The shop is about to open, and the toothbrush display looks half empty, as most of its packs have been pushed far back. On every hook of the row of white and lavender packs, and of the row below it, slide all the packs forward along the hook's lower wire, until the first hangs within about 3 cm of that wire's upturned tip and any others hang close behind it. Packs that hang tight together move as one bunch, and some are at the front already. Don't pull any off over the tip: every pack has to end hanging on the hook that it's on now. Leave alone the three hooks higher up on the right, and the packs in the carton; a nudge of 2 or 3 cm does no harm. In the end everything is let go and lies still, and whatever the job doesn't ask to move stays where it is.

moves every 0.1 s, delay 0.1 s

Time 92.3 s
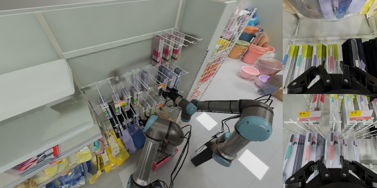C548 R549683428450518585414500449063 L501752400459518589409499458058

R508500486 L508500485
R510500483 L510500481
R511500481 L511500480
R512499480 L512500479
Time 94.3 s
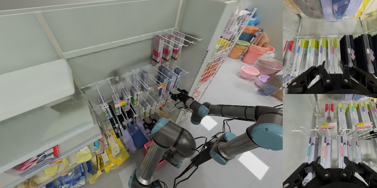C548 R570683424450518585414500449087 L512738386454517587411500454058

R519501506 L506482493500498500500
R519501506 L506481494
R519501506 L505481495500497500500
R521500506 L505479496
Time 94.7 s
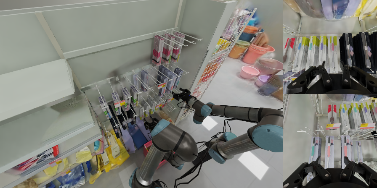C548 R575683426450518585414500449087 L513733384453517587412500452058

R522500506 L505478496
R523500506 L505477496500497500500
R523500506 L505477496
R523501507 L505477496
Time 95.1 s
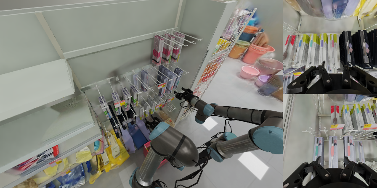C548 R581683427450518585414500449087 L514728383451517585413500450058

R519501506 L504481497500498500500
R519501506 L504480498
R519500506 L503480500500498500500
R521500506 L503478501
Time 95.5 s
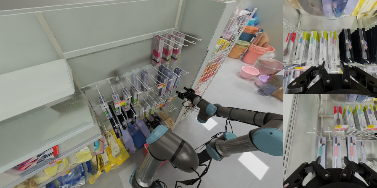C548 R585683428450518585414500449087 L515723382450517585414500449058

R522500506 L502477501500497500500
R523500506 L503476502
R523500506 L502475502
R523501507 L503475502500497500500
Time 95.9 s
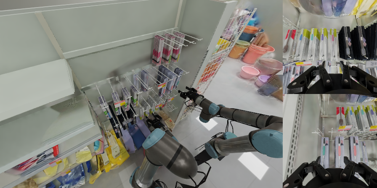C548 R591683430450518585414500449087 L516717383448517584415500447058

R519501506 L502479502
R513501504 L501480503
R508500503 L501480504500498500500
R504500502 L500478505
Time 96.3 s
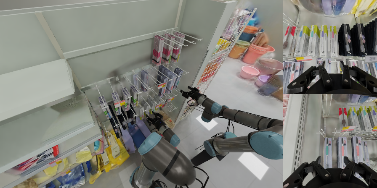C548 R595683431450518585414500449087 L516712383446517583416500446058

R502500501 L500477506500497500500
L499476507
L499476507
L498476508500497500500
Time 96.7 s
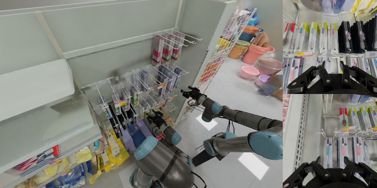C548 R595683431450518585414500449087 L516707384445517582417500444058

L499480506
L498480507
L497480508500498500500
L497480510500498500500
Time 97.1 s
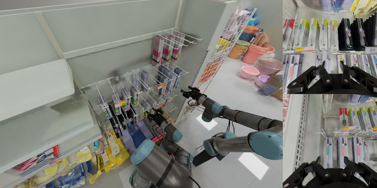C548 R595683431450518585414500449087 L516702386443517581418500443058

L496479511500497500500
L497478511
L497478511
L496479511500497500500
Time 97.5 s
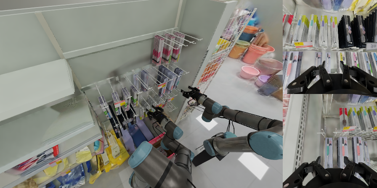C548 R595683431450518585414500449087 L515697388442517579419500441058

L497481509
L497483509
L498484507
L498485507500498500500
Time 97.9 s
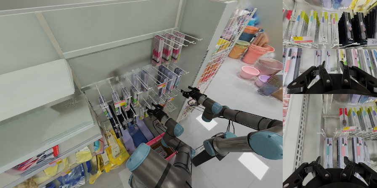C548 R595683431450518585414500449087 L515692390440517578420500439058

L498486506
L498487505
L498488505
L499489504
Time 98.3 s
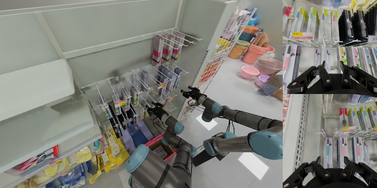C548 R595683431450518585414500449087 L514689392439517578421499439058

L499490504500499500500
L499491504
L499491504
L499492503500499499500
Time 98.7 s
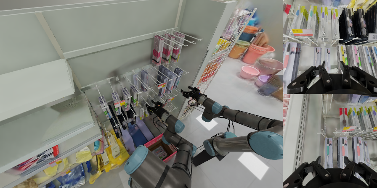C548 R595683431450518585414500449087 L514687393439517577421499438058

L499493503
L499494502
L499495502500499500500
L499495502
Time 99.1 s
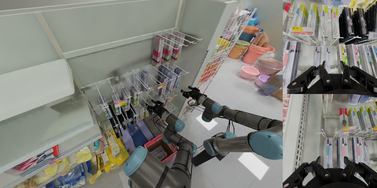C548 R595683431450518585414500449087 L514685393439518577422500438058

L499495502
L499495502
L499495502
L499495502
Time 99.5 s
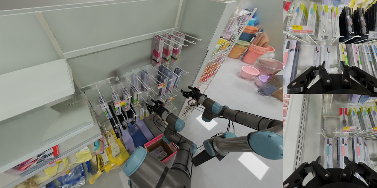C548 R595683431450518585414500449087 L514684393438518577422500437058

L499496502
L500496502500499500500
L500496502
L500496502
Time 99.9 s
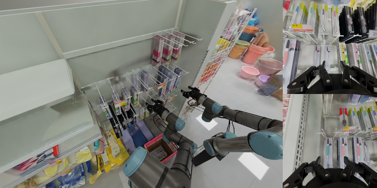C548 R595683431450518585414500449087 L514683394438517576422499437058

L499496502
L499497502
L499498502
L499498501
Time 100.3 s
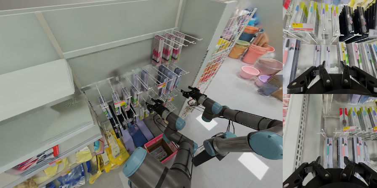C548 R595683431450518585414500449087 L514683394438517576423500437058

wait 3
L497500506
L494500511
L491500516
L489501519
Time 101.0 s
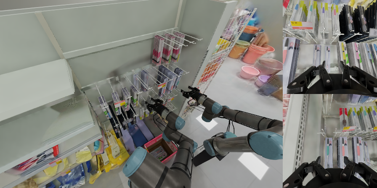C548 R595683431450518585414500449087 L513682396437517576423499437058

L488501521
L488501521
L488501521
L489501519
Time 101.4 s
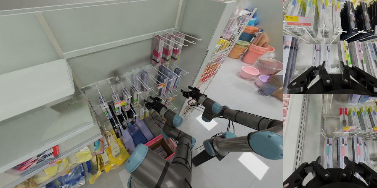C548 R595683431450518585414500449087 L510682400437518576423499437058

L489501519
L489501520
L488501520
L488501521
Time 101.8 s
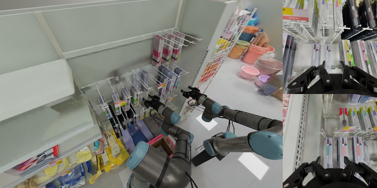C548 R595683431450518585414500449087 L507682405437518576423499437058

L487501521
L487501522
L487501522
L489501519
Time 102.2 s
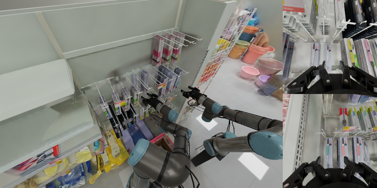C548 R595683431450518585414500449087 L504682410437518576423499437058

L489501519
L489501519
L488501520
L487501521
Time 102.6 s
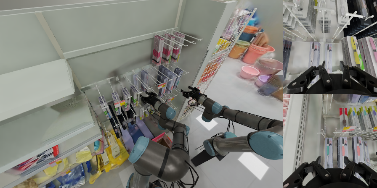C548 R595683431450518585414500449087 L501682414437518576423499437058

L487501522
L487501522
L487501522
L489501519
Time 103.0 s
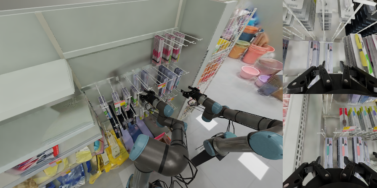C548 R595683431450518585414500449087 L498682419437518576423500437058

L489501519
L489501519
L488501520
L488501521
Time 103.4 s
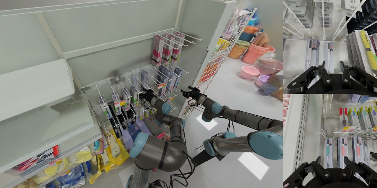C548 R595683431450518585414500449087 L495682424437518576423500437058

L487501522
L487501522
L487501522
L489501519
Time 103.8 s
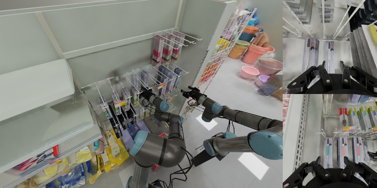C548 R595683431450518585414500449087 L492682429437517576423500437058

L489502518
L490502517
L491502516
L492502514
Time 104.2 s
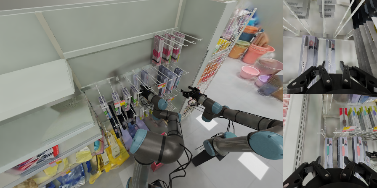C548 R595683431450518585414500449087 L489682433437517576423500437058

L493502513
L493502512
L494502511
L494502510
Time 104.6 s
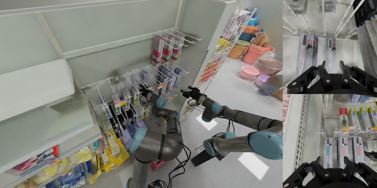C548 R595683431450518585414500449087 L488682436437517576423500437058

L495502509
L495502508
L496502508
L496501507
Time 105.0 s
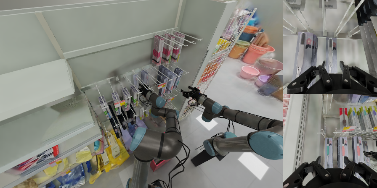C548 R595683431450518585414500449087 L486682438437517576423500437058

L497501507
L497501506
L497502505
L497502505
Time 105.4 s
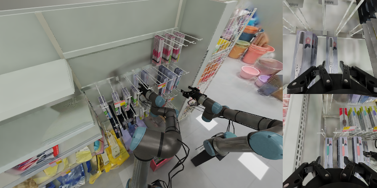C548 R595683431450518585414500449087 L486682439437517576423500437058

L498502504
L498502504
L498502504
L498502504
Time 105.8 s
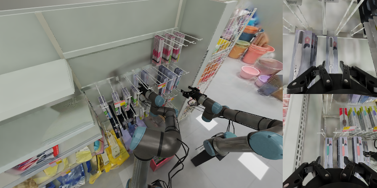C548 R595683431450518585414500449087 L485682440437517576423500437058

L498502505
L498502505
L498502504
L498502504500500500462
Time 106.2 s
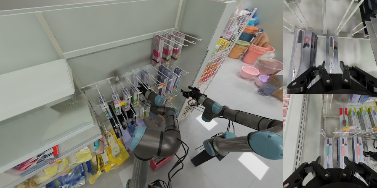C548 R595683431450518585414500449087 L485682441437517576423500437058

L498502504500500500462
L499502503500500500462
L499502502
L499502502500500500472
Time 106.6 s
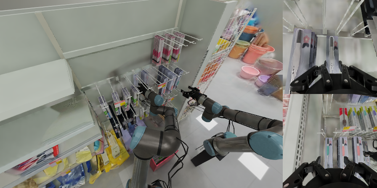C548 R595683431450518585414500449087 L484682442437517576423500437044

L500502501500500500476
L500502501500500500476
L500502501500500500476
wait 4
L501499498
L502497496
L505497491
L508497486
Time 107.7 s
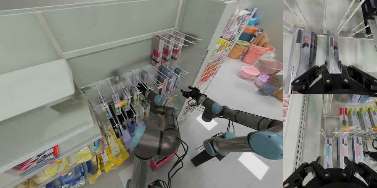C548 R595683431450518585414500449087 L484682442437517576423500436044

L510497482
L512498480
L513498479
L513498478
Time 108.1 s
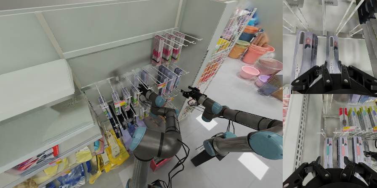C548 R595683431450518585414500449087 L487682438437518576423499437044

L513498477
L510498482
L510498482
L510498482
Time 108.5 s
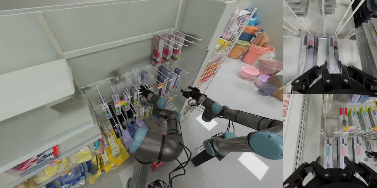C548 R595683431450518585414500449087 L490682433437518576423499437044

L512498480
L512498479
L513498478
L513498477
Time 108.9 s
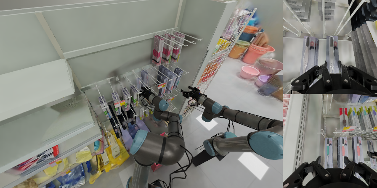C548 R595683431450518585414500449087 L492682429437518576423499437044

L513498477
L510498482
L510498482
L510498482
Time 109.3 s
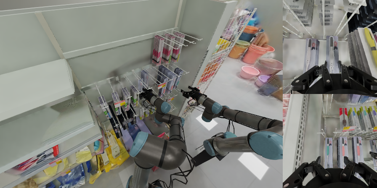C548 R595683431450518585414500449087 L495682424437517576423500437044

L511498480
L512498479
L513498478
L513498478
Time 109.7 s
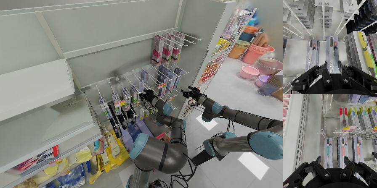C548 R595683431450518585414500449087 L498682420437517576423500437044

L513499478
L510499482
L510499482
L510499482
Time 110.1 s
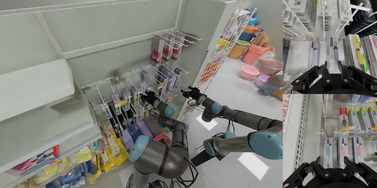C548 R595683431450518585414500449087 L501682415437517576423500437044

L511499480
L512499479
L513499478
L513499478
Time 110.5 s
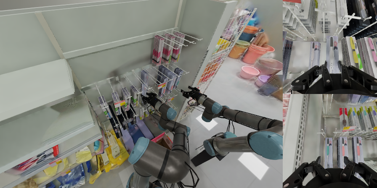C548 R595683431450518585414500449087 L503682411437517576423500437044

L513499477
L510499482
L507498487500500500514
L504499492500500500513
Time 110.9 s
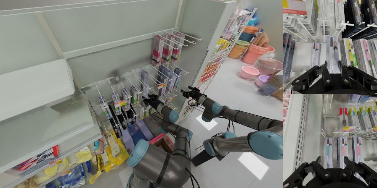C548 R595683431450518585414500449087 L506682406437517576423500437044

L502499495500500500513
L501499497500500500513
L500499498500500500512
hold
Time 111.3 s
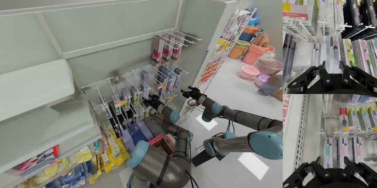C548 R595683431450518585414500449087 L507682405437517576423500437057

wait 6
L503500495
L506500490
L509500485
L511500482
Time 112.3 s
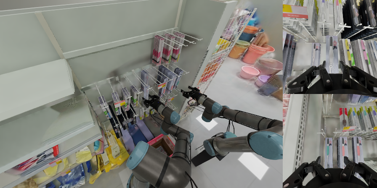C548 R595683431450518585414500449087 L508681403437517576423500437056

L512500480
L512500479
L512500479
L511500482
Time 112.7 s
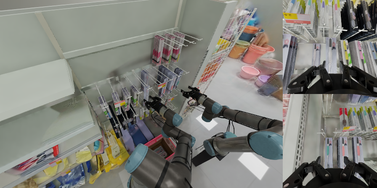C548 R595683431450518585414500449087 L511681399437517576423500437056

L513502490500500500507
L515503498500501500507
L517505504500502500508
L519506508500502500507
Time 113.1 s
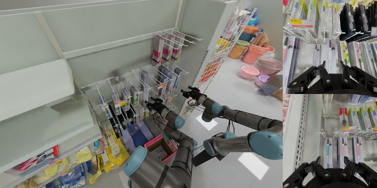C548 R595683431450518585414500449087 L514682396438517576422500437062

L521507511
L522506512500503500500
L518505510
L518505510
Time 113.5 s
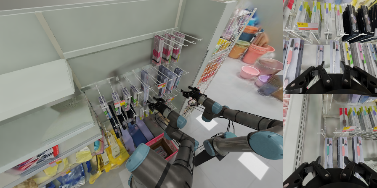C548 R595683431450518585414500449087 L518683399439517577421500438064

L518505511500502500500
L519505512500502500500
L520505512501503500500
L520505512
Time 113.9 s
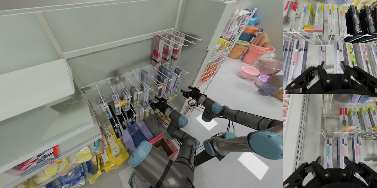C548 R595683431450518585414500449087 L523684401440517578420499440064

L519505511
L518505511500502500500
L517505510
L515504509500502500500
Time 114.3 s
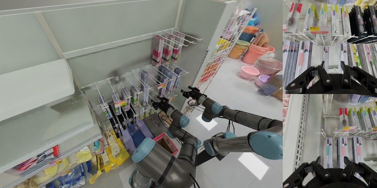C548 R595683431450518585414500449087 L527686403442517580419500441064

L514504508
L513504507
L512503507500502499500
L511503506
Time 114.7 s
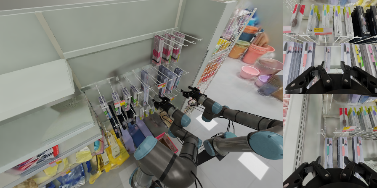C548 R595683431450518585414500449087 L530686405443517580418500442064

L509503506
L508503506
L508503505
L507502505500501500500
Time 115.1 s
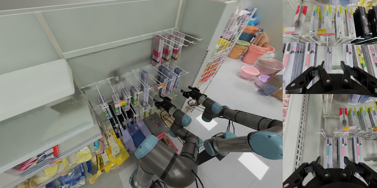C548 R595683431450518585414500449087 L532687406444517581418500443064

L507502504
L506502504
L506502504
L505501504
